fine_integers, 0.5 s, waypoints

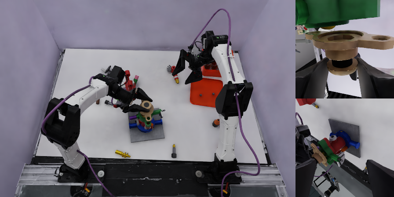R 410 -148 196, 4 66 -75, -6 -75 -66, 81. L 256 11 194, -22 -82 -54, 95 -30 7, 44. Camera -166 15 965, 51 0 -86, 0 -100 0
41001,-14793,19618,-24204,965,-224,8121,25600,1055,19408,18976,13260,-9745,4352

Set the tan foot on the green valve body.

41010,-14812,19688,-24165,807,-286,8216,24544,1450,19265,18646,13462,-10738,0
